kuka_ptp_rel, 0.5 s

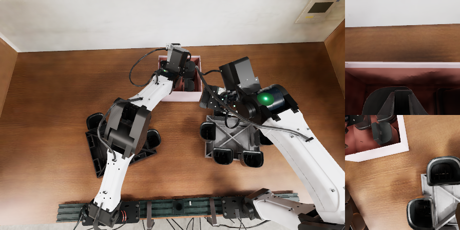R joints 22 83 79 -57 3 36, 331 -130 241, 44 12 -89, -20 -95 -23, 95. L joints -28 142 112 -11 -21 -16, 600 4 89, 79 -1 -62, -3 -100 -2, 11. Camera 66 22 794, 37 -1 -93, -4 -100 -1

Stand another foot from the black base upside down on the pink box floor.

R: GRIP(95.4)
L: PTP_REL {A1 -0.02, A2 -0.72, A3 -0.87, A4 1.38, A5 -0.08, A6 0.12}
L: GRIP(0.0)
